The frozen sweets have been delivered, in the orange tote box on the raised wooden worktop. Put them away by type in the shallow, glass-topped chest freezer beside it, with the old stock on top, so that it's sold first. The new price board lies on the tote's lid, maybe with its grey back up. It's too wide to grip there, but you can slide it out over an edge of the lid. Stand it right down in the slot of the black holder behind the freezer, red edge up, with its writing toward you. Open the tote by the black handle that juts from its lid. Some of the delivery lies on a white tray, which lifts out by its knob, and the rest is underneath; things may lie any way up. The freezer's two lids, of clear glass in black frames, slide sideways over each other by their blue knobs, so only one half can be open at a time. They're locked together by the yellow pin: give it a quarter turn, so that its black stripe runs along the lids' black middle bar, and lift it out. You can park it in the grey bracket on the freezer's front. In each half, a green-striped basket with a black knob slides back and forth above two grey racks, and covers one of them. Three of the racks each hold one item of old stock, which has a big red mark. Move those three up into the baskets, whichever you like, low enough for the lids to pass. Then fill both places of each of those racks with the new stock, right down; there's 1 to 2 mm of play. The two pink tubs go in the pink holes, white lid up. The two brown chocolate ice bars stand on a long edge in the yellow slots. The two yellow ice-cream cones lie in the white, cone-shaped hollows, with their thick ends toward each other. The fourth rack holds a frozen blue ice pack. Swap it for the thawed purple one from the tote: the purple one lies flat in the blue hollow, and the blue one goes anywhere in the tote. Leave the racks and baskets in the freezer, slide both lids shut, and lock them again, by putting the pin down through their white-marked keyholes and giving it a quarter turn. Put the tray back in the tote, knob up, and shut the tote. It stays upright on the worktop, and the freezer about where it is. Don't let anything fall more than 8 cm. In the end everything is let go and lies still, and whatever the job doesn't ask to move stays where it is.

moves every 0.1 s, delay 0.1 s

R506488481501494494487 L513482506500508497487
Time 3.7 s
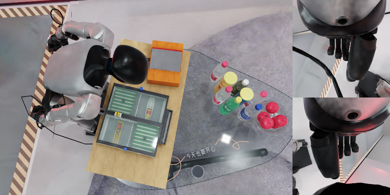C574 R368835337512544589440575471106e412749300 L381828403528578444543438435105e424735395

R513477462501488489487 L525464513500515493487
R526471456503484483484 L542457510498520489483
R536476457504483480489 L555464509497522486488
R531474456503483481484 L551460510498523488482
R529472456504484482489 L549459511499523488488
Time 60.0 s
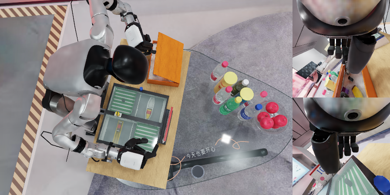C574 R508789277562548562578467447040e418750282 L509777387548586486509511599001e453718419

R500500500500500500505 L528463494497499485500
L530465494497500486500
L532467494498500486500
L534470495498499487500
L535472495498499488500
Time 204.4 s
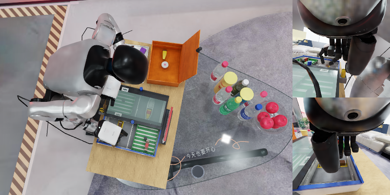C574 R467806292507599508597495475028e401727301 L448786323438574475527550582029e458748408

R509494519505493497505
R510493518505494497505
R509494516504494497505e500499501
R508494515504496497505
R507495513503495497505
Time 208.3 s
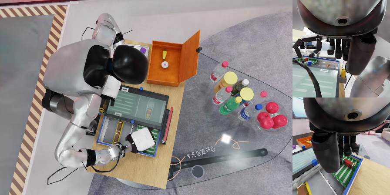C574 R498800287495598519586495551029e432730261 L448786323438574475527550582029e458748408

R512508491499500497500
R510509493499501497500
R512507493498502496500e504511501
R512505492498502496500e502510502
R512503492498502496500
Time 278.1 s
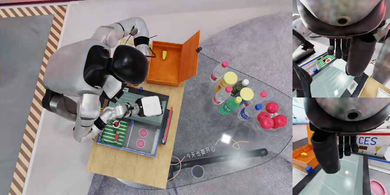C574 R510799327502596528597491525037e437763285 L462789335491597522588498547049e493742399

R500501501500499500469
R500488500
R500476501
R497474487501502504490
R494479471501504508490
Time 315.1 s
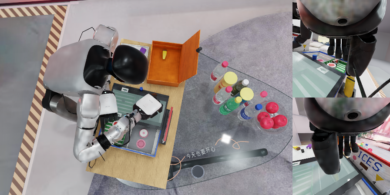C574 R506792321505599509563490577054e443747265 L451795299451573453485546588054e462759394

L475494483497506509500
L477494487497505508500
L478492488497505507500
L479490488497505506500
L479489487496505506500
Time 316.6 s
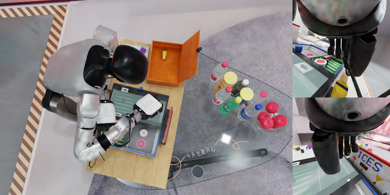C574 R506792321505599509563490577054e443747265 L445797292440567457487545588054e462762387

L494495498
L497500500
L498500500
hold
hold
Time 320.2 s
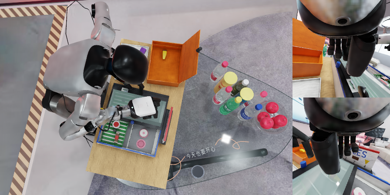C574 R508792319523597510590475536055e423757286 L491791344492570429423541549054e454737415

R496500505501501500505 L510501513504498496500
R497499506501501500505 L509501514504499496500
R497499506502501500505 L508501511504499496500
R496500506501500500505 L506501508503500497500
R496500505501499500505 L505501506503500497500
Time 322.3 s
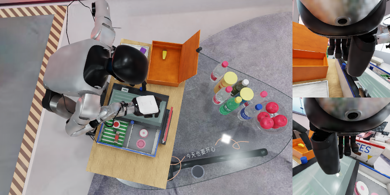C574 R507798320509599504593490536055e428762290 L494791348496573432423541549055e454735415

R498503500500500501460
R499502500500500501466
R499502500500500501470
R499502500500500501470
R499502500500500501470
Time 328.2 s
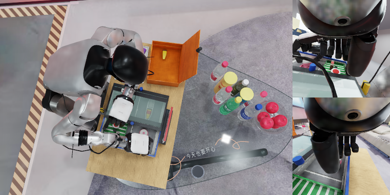C574 R495810279496600507600504502036e418750282 L459790302430570491532543585055e488754388

R499508501
R501506501
R503504501
R503503501
R504502501
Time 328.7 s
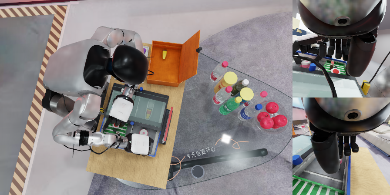C574 R496812280496600509600504501036e419751282 L459790302430570491532543585055e488754388

R502503501501500499490
R500503501501500497490
R499504501501499496490
R499503501501499496490
R499504501501499496490
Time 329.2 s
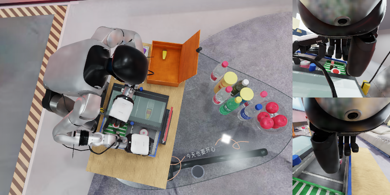C574 R496812280500600509600500502036e418751283 L459790302430570491532543585055e488754388

R499503501500500495490
R499503501500500495490
R500502501500500495490
R500503501501500495490
R499503501501500495490
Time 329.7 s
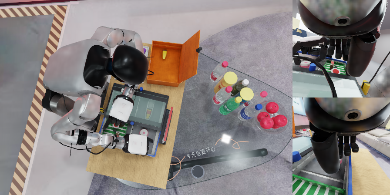C574 R496813280508599509600492501036e417750284 L459790302430570491532543585055e488754388

R498503501501500497490
R497502501
R497502501501500500527
R498502501501500500527
R499502501501500500521
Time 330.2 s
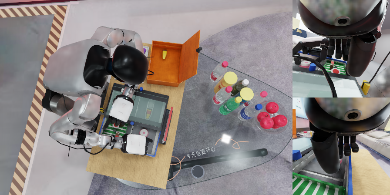C574 R496813280512599509599488502047e416750285 L459790302430570491532543585055e488754388

R498502501501500501507
R498502500501500501506
R499502501501500501505
R498502500500500501505
R499494500500500500505
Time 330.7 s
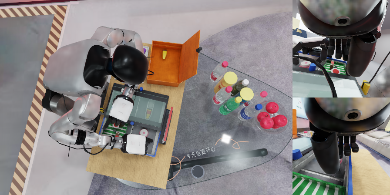C574 R496813280511599509599489502049e416749285 L459790302430570491532543585055e488754388

R499486500500500500505
R501479500500501500505
R503476500500501499505
R504478502501500499505
R504482503502499500505
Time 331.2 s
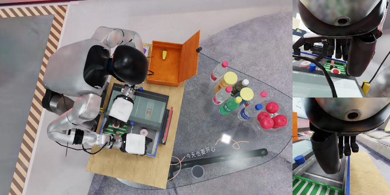C574 R495807280510599509599490502049e414747284 L459790302430570491532543585055e488754388

R505483505502498500505
R504484505503498500505
R505481509504497501505
R507479512505496502505
R512474521508493504505
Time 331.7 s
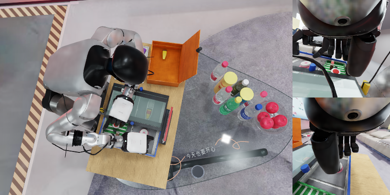C574 R497800283507599513599492506049e415745281 L459790302430570491532543585055e488754388

R515472526511491506505
R511479519509494504505
R504489509505498502505
R500497502502501500505
R501499500500501500505
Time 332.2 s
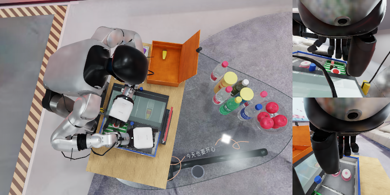C574 R500793289501597523599496513049e419745275 L459790302430570491532543585055e488754388

R501498500500500499505
R501499500500500499505
R501499500500500500505
R502499499500500500505
R501499499500500500505
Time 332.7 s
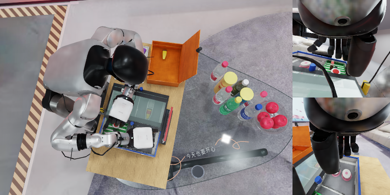C574 R501792289501597523599496512049e419745276 L459790302430570491532543585055e488754388

R500500500500500500505
R500500500500500500505
R500500500500500500505
R495502503497496498495 L506500514505499501500
R491504507494493496495 L512500528509498503500
R489505509491490495500 L515497536511498505500
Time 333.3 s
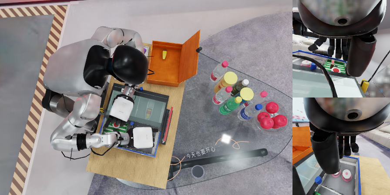C574 R499793290502598521599495515049e418745276 L461791306429571494530538587055e489752390

R493502509493492495500 L510497526508499505500
R492501511493491495491 L508495526508499505500
R490502512492490495491 L513497531510499504500
R488503513491489494500 L516496538512499504500
R491502512493491495500 L511496527508499504500
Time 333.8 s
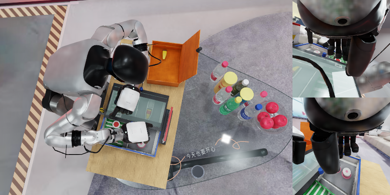C574 R495794293508599509595490529042e413741280 L467791320425566504527525593055e491744399

R491500513494491495500 L510497528508499504500
R489498515494491494500 L512497532509500504500
R486498517493490493500e485490520 L517499540511500503500
R490498514494492495500 L513499530508499503500
R490497516495491495500 L510499530508500503500
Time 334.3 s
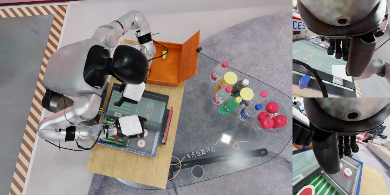C574 R490794297515599498590487541042e408737286 L471790334422561512526515595056e492736404

R489496517495490494500 L511500533509500504500
R488497517495491494500 L513500536510500503500
R490497517496492495500 L511500530509499503500
R493498514498494497500 L508500521506499502500
R496501511500496500500 L506500511504499501500
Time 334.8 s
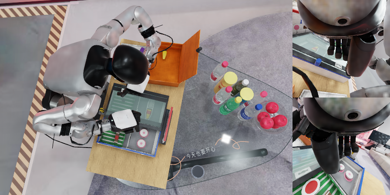C574 R486793300523597491584485552042e405734291 L474790345420556520527505596056e492731406

R498505509 L505501506
R498509509501499503500 L505501504
R497513507501500505500 L505501504
R497510507501500504500 L505501504
R496509506501500504500 L505501503
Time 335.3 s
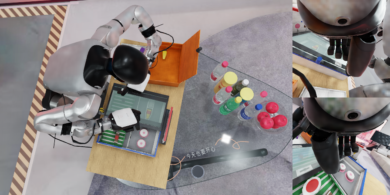C574 R486796301521597490583487554042e405736292 L474789346419555521528504596056e492731406

R496509506501500504500 L504501502
R497510507501500504500 L503501502
R497510507501500504500
R496510507501500504500e503503494
R496508507502500503500e502501494
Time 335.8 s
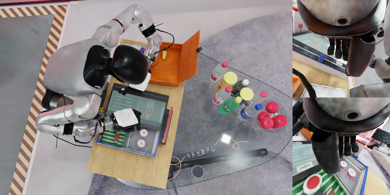C574 R486800301517598488584492554042e406738291 L475790347419555520527503596056e492730406

R497505506502500502500
R498503506
R498501506
R498501506
R498501506
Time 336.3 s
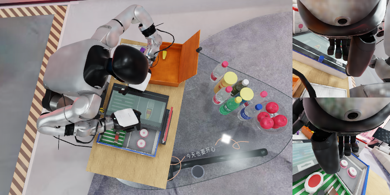C574 R486801301516598488584493554042e407739290 L475790347419555520527503596056e492730406

R498501506
R498500504
R499500503
hold
hold
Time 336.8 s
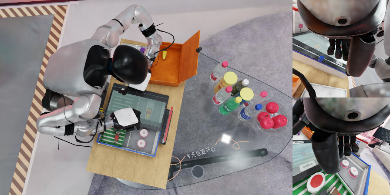C574 R485801303515598489584493554041e407738290 L475790347419555520527503596056e492730406

hold
hold
R500499500500500500462
R500500500500500500462
R500499500500500500491
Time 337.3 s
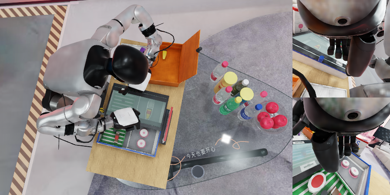C574 R485801303515598489584493554015e407738289 L475790347419555520527503596056e492730406

R500499500500500500490
R501499500500500500490
R499499493
R497499487
R494499476
R493499470
R492499465
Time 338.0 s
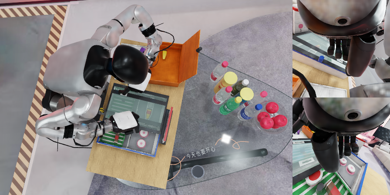C574 R483801296514598488584494554016e407735286 L475790347419555520526503596056e492730406

R492499465
R491499464
R492499466
R494499474
R495499478
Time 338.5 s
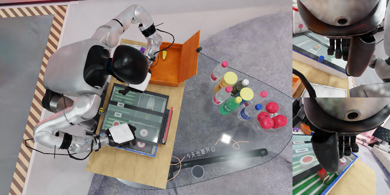C574 R480801283515598489584493554016e408730280 L475790347419555520526503596056e492730406

R495499479
R495499478
R495499480
R497499485
R497499486
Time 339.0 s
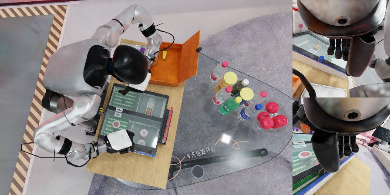C574 R479801277515598490584493555016e410728277 L475790347419555520526503596056e492730406

R497499486
R496500484
R496500484
R496500483
R497500486
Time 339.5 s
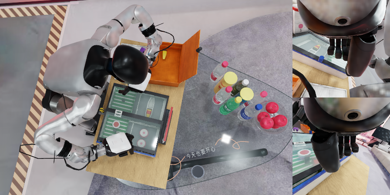C574 R478801275516598491583492555016e410728276 L475790347419555520526503596056e492730406

R498500488
R498500490
R498500490
R498500490
R498500490
R498500492
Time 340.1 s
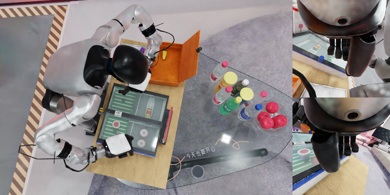C574 R478801273516598491583492555016e411728276 L475790347419555520526503596056e492730406

R499500494
R499500496
R500500497
R500500498
hold
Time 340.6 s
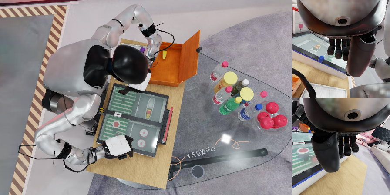C574 R478801272515598490584493554016e411727276 L475790347419555520526503596056e493730405

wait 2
L513501500497504495492
R500500501 L527502501493508489492
R500500501500500500531 L535504502491511485488
R501500501500500500531 L536504503492511484491
R502486495500502499519 L532503502492508482492
